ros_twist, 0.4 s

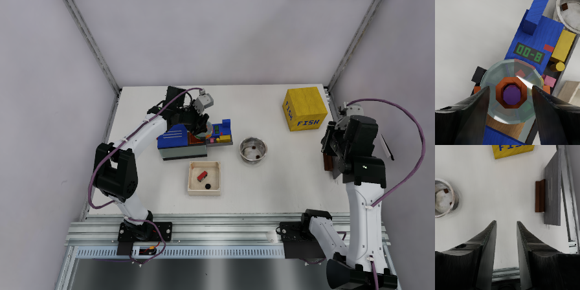R 238 -337 289, 82 -10 -56, -13 -99 0, 23. L 393 91 169, 39 -66 -64, -86 -51 -1, 50. Camera -177 15 966, 51 2 -86, 0 -100 -2

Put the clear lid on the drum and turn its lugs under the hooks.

right_twist: {linear: {x: 0.000, y: 0.000, z: 0.000}, angular: {x: 0.00, y: 0.00, z: 0.00}}
right_gripper: {position: 0.024}
left_twist: {linear: {x: 0.000, y: 0.000, z: 0.000}, angular: {x: 0.00, y: 0.00, z: 0.00}}
left_gripper: {position: 0.038}
